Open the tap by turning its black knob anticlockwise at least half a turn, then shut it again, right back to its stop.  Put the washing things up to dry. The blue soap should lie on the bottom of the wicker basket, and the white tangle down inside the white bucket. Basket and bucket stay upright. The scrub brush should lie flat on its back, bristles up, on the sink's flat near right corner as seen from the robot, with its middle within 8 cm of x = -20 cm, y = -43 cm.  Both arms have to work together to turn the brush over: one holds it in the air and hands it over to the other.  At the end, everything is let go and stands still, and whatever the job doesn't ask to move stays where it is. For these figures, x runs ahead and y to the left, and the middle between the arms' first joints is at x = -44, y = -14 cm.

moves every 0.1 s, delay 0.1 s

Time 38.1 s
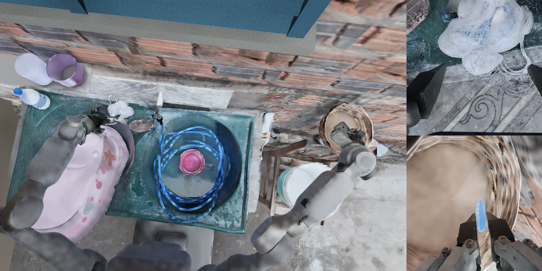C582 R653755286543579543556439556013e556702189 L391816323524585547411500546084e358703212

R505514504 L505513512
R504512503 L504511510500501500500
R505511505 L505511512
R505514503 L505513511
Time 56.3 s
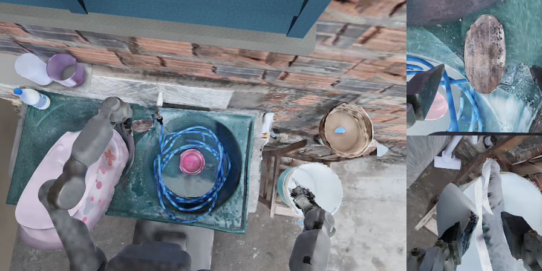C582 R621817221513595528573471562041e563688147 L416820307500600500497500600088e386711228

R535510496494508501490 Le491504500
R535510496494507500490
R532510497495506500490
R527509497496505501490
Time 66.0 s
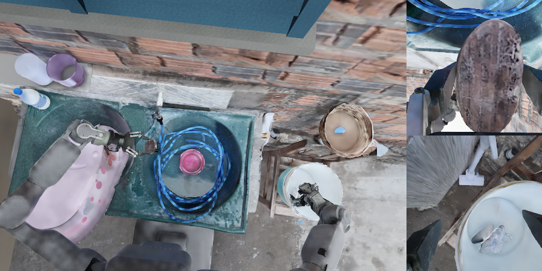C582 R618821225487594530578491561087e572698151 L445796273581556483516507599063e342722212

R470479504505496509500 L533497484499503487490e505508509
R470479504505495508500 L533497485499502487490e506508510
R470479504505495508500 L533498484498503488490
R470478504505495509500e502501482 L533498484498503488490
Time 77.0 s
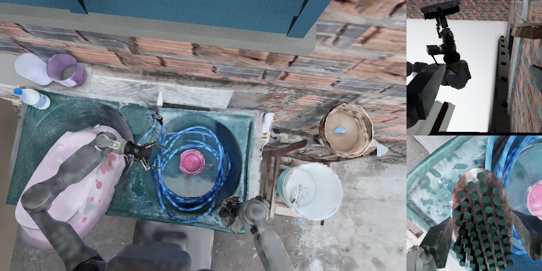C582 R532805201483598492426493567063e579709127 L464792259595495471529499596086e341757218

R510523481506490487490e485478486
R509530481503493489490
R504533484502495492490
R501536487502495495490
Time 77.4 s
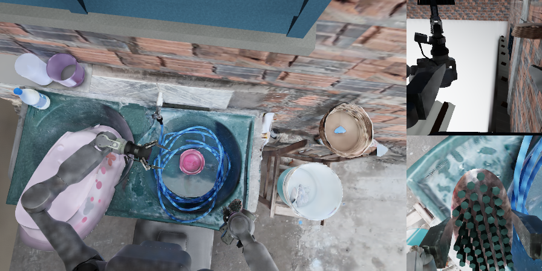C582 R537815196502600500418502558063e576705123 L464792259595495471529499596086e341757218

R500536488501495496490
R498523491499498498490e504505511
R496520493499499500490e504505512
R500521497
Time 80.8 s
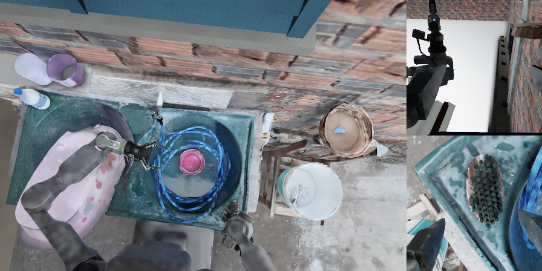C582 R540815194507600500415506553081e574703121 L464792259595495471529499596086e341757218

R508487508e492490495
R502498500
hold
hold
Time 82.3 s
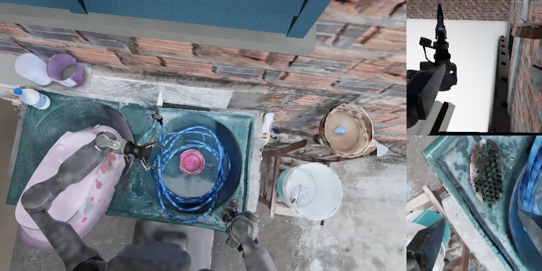C582 R545806197509600502415507553081e570699117 L464792259595495471529499596086e341757218

done
